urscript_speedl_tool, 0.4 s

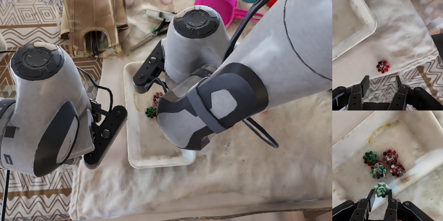R 54 806 343, 0 100 0, 52 0 85, 29. L -160 786 264, 0 100 0, -47 0 -88, 54. Camera 849, 2 92 40, 100 -2 0

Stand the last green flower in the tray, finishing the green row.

speedl(in_tool([0.018, -0.006, 0.005, 0.00, 0.01, 0.00]), a=5) # right
rq_move(204) # right
speedl(in_tool([0.000, 0.000, 0.000, 0.00, 0.00, 0.00]), a=5) # left
rq_move(98) # left
